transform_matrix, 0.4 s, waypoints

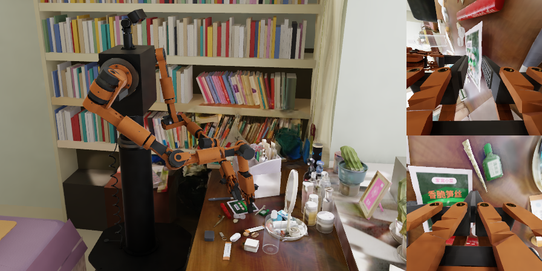R 568 -156 19, 16 8 -98, 48 -88 1, 0. L 510 -86 31, 39 -72 -57, -27 50 -82, 24. Camera 525 -1773 964, -10 93 -34, 99 11 0
right matrix: 0.861 0.482 0.165 0.568 0.475 -0.876 0.081 -0.156 0.184 0.008 -0.983 0.019; gripper: 0.000
left matrix: -0.879 -0.270 0.393 0.510 -0.477 0.504 -0.720 -0.086 -0.004 -0.820 -0.572 0.031; gripper: 0.024

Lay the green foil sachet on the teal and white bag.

right matrix: 0.861 0.482 0.165 0.567 0.475 -0.876 0.081 -0.156 0.184 0.008 -0.983 0.019
left matrix: -0.877 -0.271 0.397 0.511 -0.480 0.494 -0.725 -0.090 0.001 -0.826 -0.563 0.032; gripper: 0.025
